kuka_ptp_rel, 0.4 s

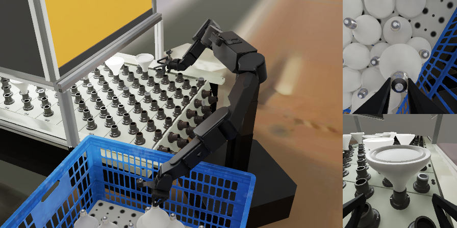R joints 58 63 -11 -122 -86 -47 -43, 232 -527 99, 85 -52 -10, -52 -85 -1, 98. L joints 73 -44 -111 37 94 -21 -39, 576 464 -20, 31 -5 -95, -29 -96 -5, 24. Camera 880 1477 1156, -29 -77 -56, -94 35 0

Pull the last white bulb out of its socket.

R: GRIP(100.0)
L: PTP_REL {A1 -1.52, A2 1.36, A3 0.05, A4 -2.79, A5 0.09, A6 -1.25, A7 1.07}
L: GRIP(17.5)
